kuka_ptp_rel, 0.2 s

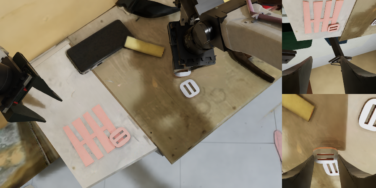R joints 29 118 83 -29 -7 19, 381 -25 38, 32 31 -90, 24 -94 -24, 41. L joints 15 88 67 -71 24 -31, 235 243 141, 6 -41 -91, 71 -62 33, 49. Camera 7 -3 708, 41 10 -91, 4 -99 -9

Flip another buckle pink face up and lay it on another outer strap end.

R: PTP_REL {A1 -0.17, A2 -5.73, A3 -7.93, A4 8.41, A5 -3.47, A6 5.36}
R: GRIP(34.9)
L: PTP_REL {A1 -1.78, A2 3.54, A3 2.52, A4 -0.66, A5 4.68, A6 -2.68}
L: GRIP(49.5)
